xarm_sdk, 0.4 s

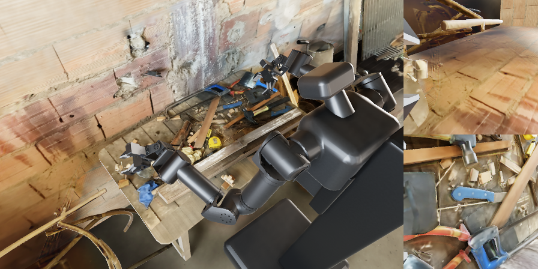R 540 -223 66, 18 62 -76, 97 -24 3, 107. L 467 611 147, 47 72 -52, 88 -39 25, 61. Camera -222 693 1175, 49 -35 -80, -57 -82 0
right.set_servo_cartesian([540.5, -222.6, 66.2, 177.4, -40.2, 77.9])
right.set_gripper_position(850)
left.set_servo_cartesian([467.4, 611.3, 147.1, 153.9, -55.0, 87.9])
left.set_gripper_position(484)

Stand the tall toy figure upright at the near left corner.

right.set_servo_cartesian([540.5, -222.6, 66.2, 177.4, -40.3, 77.9])
left.set_servo_cartesian([480.7, 630.9, 134.9, 153.8, -55.2, 88.0])
left.set_gripper_position(482)
